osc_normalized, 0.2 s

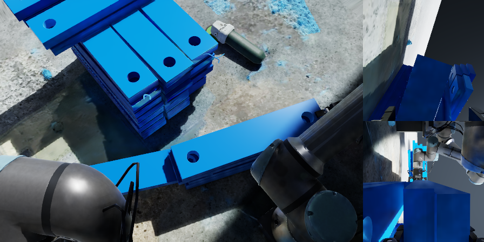R 222 -596 182, 28 96 4, -1 -4 100, 69. L 471 182 148, 93 -38 -1, 12 27 95, 88. Camera 121 13 1100, 34 -24 -91, -57 -82 0

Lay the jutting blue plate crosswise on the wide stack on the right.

[0.001, 0.012, -0.003, 0.000, 0.000, 0.000, 0.36, 0.008, 0.013, -0.008, 0.000, 0.000, 0.000, -1.00]
